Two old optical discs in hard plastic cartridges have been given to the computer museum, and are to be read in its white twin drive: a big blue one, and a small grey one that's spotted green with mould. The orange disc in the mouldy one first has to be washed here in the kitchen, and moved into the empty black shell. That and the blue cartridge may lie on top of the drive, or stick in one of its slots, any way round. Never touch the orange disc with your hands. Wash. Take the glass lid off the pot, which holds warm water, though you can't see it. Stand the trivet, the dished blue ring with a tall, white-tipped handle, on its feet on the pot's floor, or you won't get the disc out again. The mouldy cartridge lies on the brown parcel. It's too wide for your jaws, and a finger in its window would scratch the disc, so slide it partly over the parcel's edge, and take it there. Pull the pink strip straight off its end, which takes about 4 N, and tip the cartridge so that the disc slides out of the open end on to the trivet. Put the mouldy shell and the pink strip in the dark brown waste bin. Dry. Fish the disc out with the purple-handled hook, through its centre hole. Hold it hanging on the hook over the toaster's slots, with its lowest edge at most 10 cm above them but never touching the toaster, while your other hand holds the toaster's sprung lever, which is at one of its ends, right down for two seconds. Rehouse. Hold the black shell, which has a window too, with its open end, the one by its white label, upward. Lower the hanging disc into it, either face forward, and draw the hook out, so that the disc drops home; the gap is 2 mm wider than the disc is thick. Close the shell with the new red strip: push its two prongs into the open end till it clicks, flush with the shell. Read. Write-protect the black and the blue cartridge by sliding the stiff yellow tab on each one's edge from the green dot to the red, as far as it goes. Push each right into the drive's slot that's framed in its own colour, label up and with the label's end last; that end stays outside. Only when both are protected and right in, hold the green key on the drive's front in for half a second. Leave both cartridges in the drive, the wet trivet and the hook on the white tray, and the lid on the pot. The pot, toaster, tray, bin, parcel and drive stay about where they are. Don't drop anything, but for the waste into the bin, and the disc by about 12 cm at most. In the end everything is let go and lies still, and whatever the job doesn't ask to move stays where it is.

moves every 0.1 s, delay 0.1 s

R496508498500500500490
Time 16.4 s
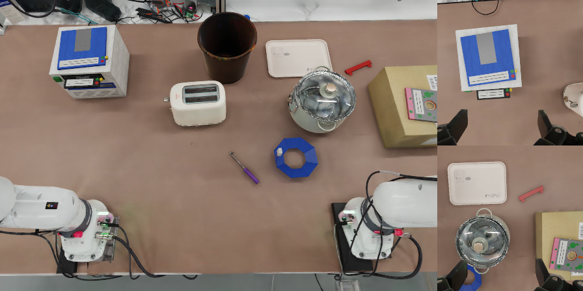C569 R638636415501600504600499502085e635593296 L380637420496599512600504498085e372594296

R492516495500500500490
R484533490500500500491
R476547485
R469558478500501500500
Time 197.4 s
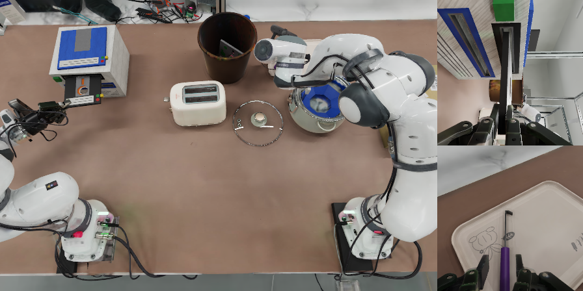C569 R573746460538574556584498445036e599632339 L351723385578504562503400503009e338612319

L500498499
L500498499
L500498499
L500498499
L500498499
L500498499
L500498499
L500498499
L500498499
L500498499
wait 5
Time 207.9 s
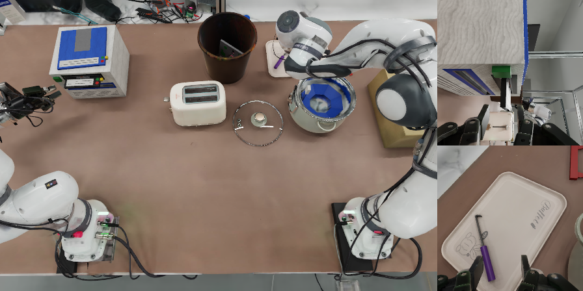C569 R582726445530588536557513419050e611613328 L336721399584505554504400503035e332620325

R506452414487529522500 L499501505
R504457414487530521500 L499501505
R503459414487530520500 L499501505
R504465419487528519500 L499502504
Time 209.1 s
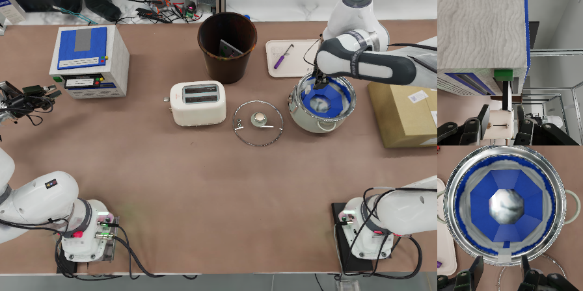C569 R589708396504600500494500400050e628592294 L336722400585504552503400502035e331622327

R491497502499500504500 L500498500
R491497502499500504500 L500498500
R491497502499500504500 L500498500
R492497503500500503500 L500498500
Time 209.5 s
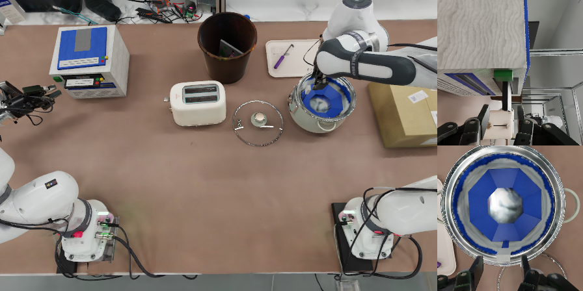C569 R589709395502600500493500400050e628592294 L336722400585504552503400502035e331622327

R494497503 L500498500
R496497503 L500498500
R498498503 L500498500
R499498502 L500498500
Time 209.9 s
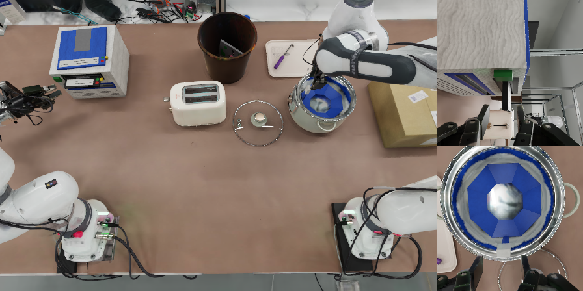C569 R587708396500600500493500400050e628592294 L336722400585504552503400502035e331622327

L500498500
L500498499
hold
hold
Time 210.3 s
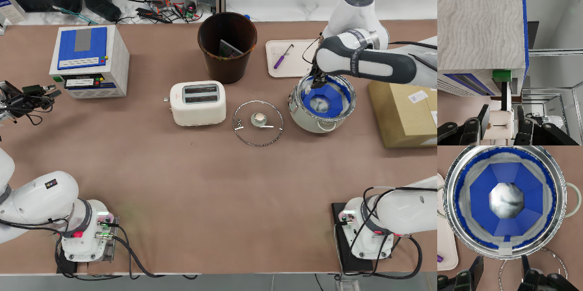C569 R587708396500600501494501400050e628592294 L336722400585504552504400501035e331622327

hold
hold
hold
hold
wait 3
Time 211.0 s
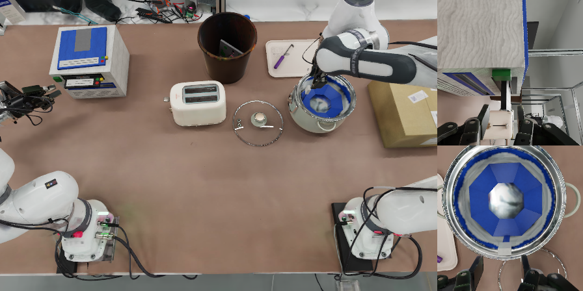C569 R587708396500600500494500400050e628592294 L336722400585504553503400502035e331622327

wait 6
R501509500
R501517500
R501526500
R500531501
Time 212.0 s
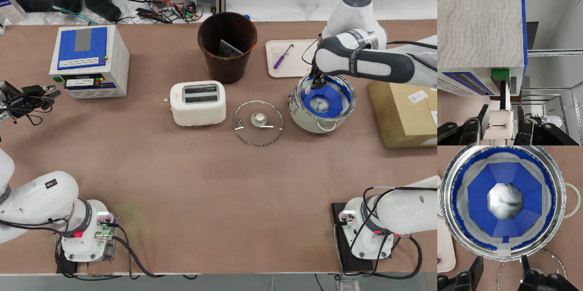C569 R587710396500600499494499400050e627593296 L336721400585504553503400501035e332622326

R501531501
R501529500
R502524499
R502520499
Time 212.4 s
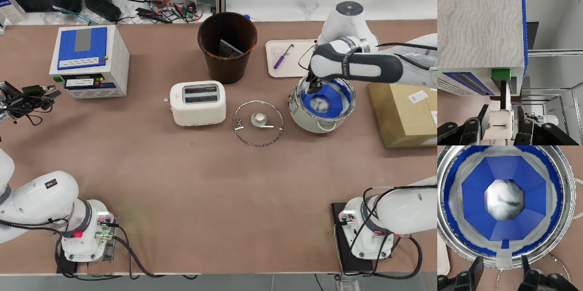C569 R587718396500600498494498400050e626594300 L336721400585504553503400502035e332622326

R502513499
R503507498
R503503498
R503502498
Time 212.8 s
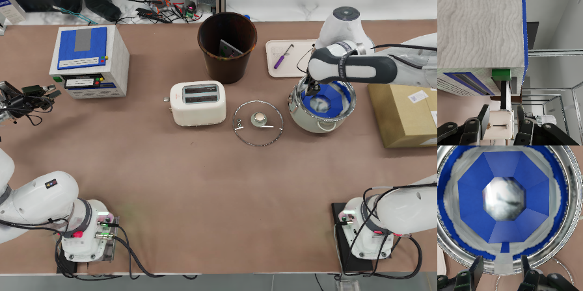C569 R587722397500600497494497400050e625595302 L336722400585504553503400502035e332622326

R503502498
R503502498
R503501497502499500460
R503500497501499500460
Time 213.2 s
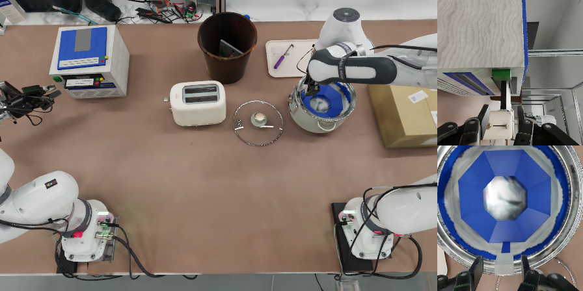C569 R586722397500600499494499400049e625595302 L336722400585504553503400502035e332622326

R503497498501499500460
R503496498501499499468
R503495499501499499478
R502496499501499499478
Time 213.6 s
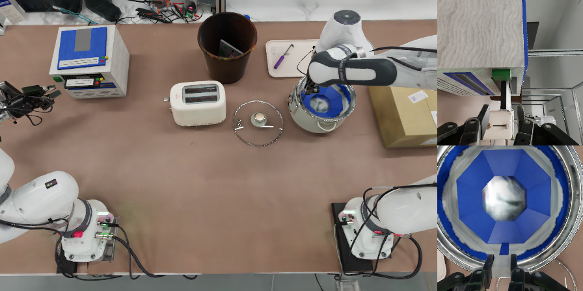C569 R587723396500600499494499400023e625595302 L336722400585504553503400502035e332622326

R501497500501499499478
hold
hold
hold
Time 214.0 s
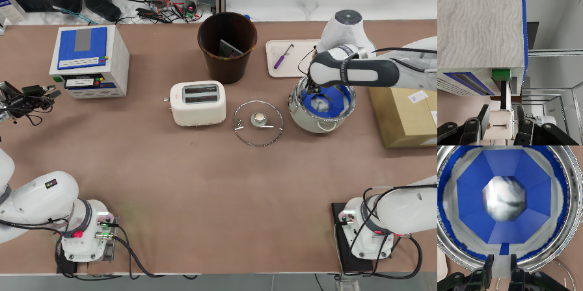C569 R587722396500600500494500400023e626594301 L336722400585504553503400502035e332622326

hold
hold
hold
hold
hold
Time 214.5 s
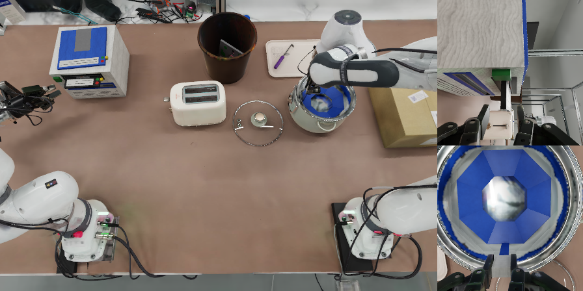C569 R587722396500600500495500400023e626594300 L336722400585504553503400502035e332622326

hold
R500495499
R500490497
R500482497
R500475496
R500469495
R500466496
R500463497
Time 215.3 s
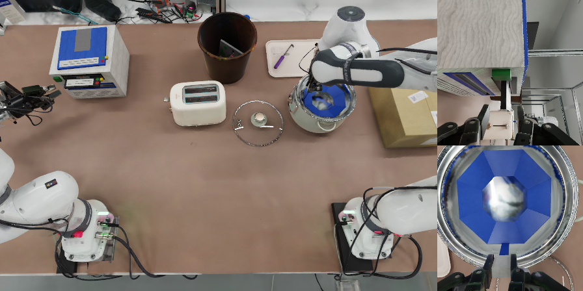C569 R587717396500600501495501400023e627593298 L336722400585504553503400502035e332622326

R499463499
R499460500
R498457500
R498452500
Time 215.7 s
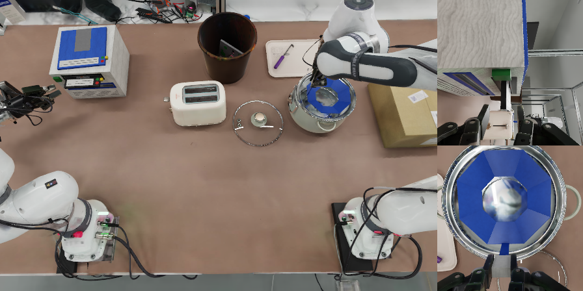C569 R588707395501600502495502400023e629592292 L336722400585504553503400502035e332622326

R497449500
R500451511498499501490
R502456523498498501490
R506469543498496501490
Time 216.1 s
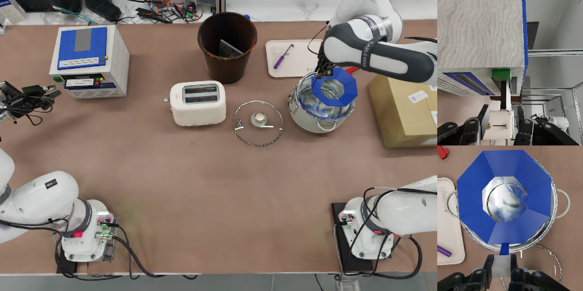C569 R588693396501600502495502400023e630591289 L336722400585504553503400502035e332622326

R508481560497493501490
R507491577496491500490
R505497589496489500490
R501501597496488500490
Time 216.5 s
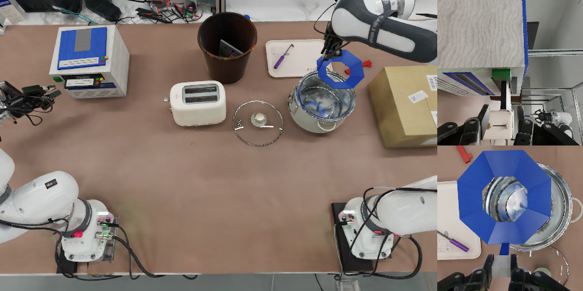C569 R592685410501600504501504400023e629593296 L336722400585504553503400502035e332622326

R499503600496487500490
R495508599495487500490
R493514598496487501490
R489532590496489502490
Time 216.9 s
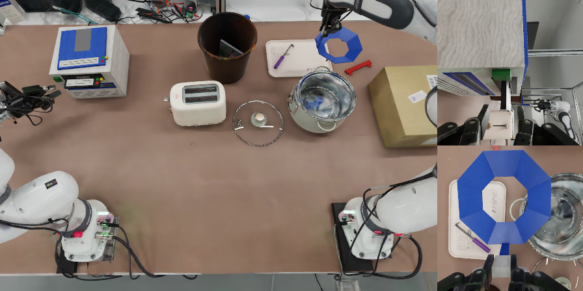C569 R594684436502600503513503401023e623603318 L336722400585504553504400502035e332622326

R487548581496491502490
R484566559496495503490
R483577541497498504490
R484577523497500504490
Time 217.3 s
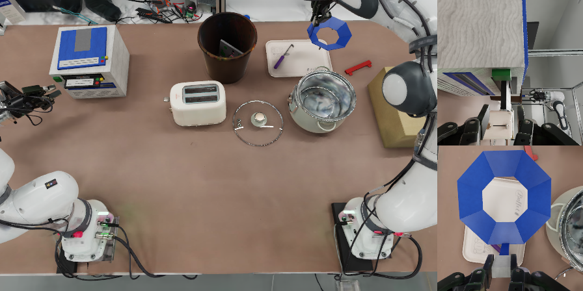C569 R592697456504600502520501402023e619620338 L336722400585504553504400502035e332622326

R486570513498501504490
R489558507499501504490
R491551504499502504490
R493543502499502504490
